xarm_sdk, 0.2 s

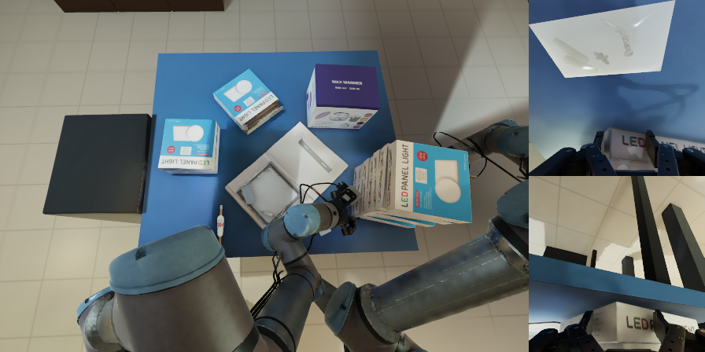R 469 -488 22, -34 77 -55, -92 -40 0, 72. L 376 -300 24, 13 -73 -68, 98 17 0, 52. Camera 304 15 767, 26 -3 -96, -4 -100 2
right.set_servo_cartesian([469.2, -488.0, 21.9, 179.8, 56.7, -66.6])
right.set_gripper_position(699)
left.set_servo_cartesian([375.7, -299.7, 24.1, 179.6, 47.5, 99.8])
left.set_gripper_position(509)

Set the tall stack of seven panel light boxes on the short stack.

right.set_servo_cartesian([469.0, -469.3, 46.8, 179.4, 57.3, -66.6])
right.set_gripper_position(695)
left.set_servo_cartesian([376.5, -286.2, 53.7, 179.7, 48.1, 100.2])
left.set_gripper_position(501)
